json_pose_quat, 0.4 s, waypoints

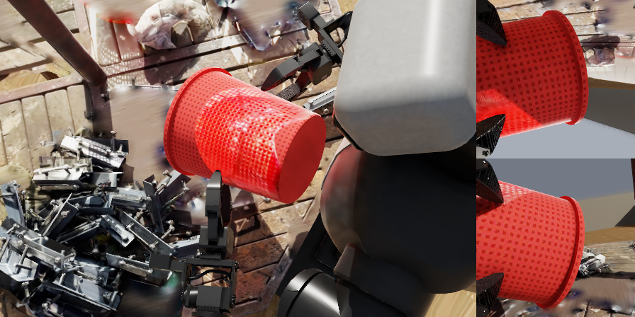R 267 -81 236, 43 89 -14, -19 -6 -98, 92. L 258 100 237, 44 -88 -15, 20 -6 98, 92. Camera 160 203 1162, 9 -16 -98, -86 -51 0
{"right": {"position": [0.267, -0.081, 0.236], "rotation": [0.650, -0.719, 0.224, -0.100], "gripper": 0.092}, "left": {"position": [0.258, 0.100, 0.237], "rotation": [0.646, 0.721, 0.230, 0.101], "gripper": 0.092}}

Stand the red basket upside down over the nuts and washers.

{"right": {"position": [0.236, -0.069, 0.229], "rotation": [0.598, -0.730, 0.329, 0.007]}, "left": {"position": [0.227, 0.090, 0.233], "rotation": [0.614, 0.706, 0.353, 0.005]}}
